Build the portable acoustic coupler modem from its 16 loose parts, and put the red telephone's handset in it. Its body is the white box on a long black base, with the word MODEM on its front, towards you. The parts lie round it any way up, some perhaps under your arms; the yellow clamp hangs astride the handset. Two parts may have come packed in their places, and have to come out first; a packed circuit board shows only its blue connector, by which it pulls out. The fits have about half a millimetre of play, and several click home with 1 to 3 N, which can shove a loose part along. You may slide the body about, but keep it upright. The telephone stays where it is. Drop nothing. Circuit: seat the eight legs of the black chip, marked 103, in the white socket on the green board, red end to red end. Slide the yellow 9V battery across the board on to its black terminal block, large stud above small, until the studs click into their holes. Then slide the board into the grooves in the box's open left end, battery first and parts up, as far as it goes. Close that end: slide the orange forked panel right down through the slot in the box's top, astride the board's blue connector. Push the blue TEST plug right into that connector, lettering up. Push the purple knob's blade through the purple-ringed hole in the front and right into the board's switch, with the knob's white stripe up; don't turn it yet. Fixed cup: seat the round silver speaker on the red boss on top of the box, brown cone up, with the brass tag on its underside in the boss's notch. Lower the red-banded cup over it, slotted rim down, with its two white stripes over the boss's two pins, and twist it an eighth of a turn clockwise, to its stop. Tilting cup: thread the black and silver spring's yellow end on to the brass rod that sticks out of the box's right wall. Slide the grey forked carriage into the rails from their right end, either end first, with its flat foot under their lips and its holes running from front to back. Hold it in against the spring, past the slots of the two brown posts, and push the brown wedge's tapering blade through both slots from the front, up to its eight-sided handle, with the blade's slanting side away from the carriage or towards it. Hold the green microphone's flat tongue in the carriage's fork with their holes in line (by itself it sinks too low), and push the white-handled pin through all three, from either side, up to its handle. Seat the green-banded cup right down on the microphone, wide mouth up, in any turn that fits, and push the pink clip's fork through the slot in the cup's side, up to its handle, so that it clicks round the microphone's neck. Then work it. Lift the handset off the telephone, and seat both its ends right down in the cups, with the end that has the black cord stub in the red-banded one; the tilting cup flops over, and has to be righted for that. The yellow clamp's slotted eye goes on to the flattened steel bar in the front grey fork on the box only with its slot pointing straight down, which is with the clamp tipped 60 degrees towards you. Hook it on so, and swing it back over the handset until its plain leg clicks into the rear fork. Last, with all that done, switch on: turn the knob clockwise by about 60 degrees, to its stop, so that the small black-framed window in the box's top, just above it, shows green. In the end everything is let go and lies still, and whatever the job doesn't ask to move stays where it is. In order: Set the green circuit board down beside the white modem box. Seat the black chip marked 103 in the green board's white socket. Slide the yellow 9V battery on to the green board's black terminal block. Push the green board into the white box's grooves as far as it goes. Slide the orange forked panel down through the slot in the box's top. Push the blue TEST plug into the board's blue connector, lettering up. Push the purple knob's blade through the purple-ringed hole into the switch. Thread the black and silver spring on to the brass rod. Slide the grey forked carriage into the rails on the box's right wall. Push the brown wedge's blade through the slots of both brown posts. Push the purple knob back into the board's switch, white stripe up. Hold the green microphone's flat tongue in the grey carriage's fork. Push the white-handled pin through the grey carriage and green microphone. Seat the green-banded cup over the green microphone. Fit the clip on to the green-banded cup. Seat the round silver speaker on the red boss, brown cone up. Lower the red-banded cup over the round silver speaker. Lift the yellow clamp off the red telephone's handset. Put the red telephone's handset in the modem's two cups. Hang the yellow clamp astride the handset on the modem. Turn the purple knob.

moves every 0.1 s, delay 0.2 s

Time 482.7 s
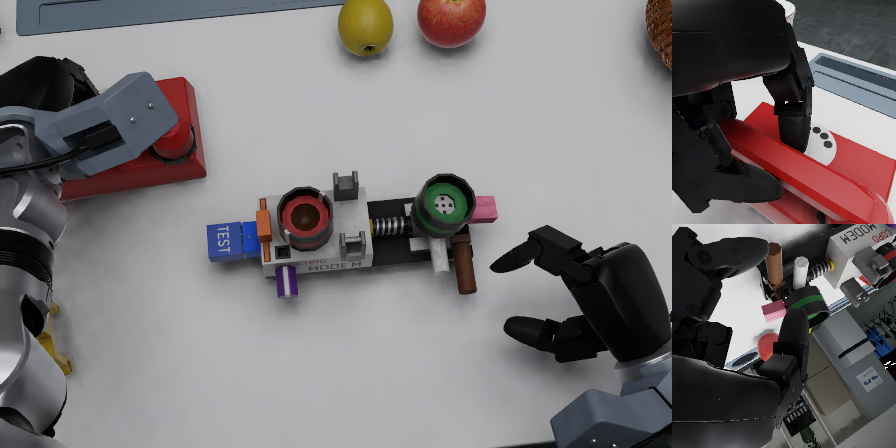C571 R530673298421557523477438575046e572644240 L445678339533594501520494402023e445628274

hold
L499498500
L499496500
L500494500
L500494500
